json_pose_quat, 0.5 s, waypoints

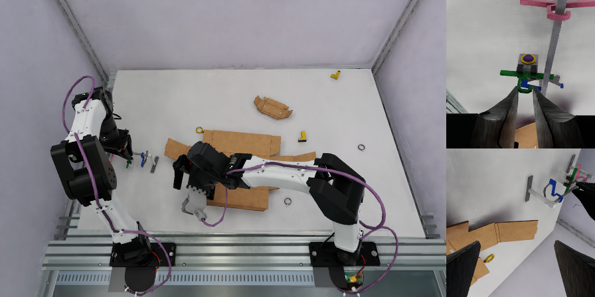R 232 170 112, 14 69 -71, 4 71 70, 85. L 303 378 92, -11 11 -99, 98 -15 -12, 16. Camera -167 21 946, 50 4 -87, 0 -100 -4
{"right": {"position": [0.232, 0.170, 0.112], "rotation": [0.057, 0.045, 0.923, 0.379], "gripper": 0.085}, "left": {"position": [0.303, 0.378, 0.092], "rotation": [0.076, -0.758, -0.648, 0.007], "gripper": 0.016}}

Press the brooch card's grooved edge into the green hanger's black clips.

{"right": {"rotation": [0.055, 0.044, 0.923, 0.379]}, "left": {"position": [0.310, 0.376, 0.090], "rotation": [0.076, -0.759, -0.646, 0.009], "gripper": 0.000}}
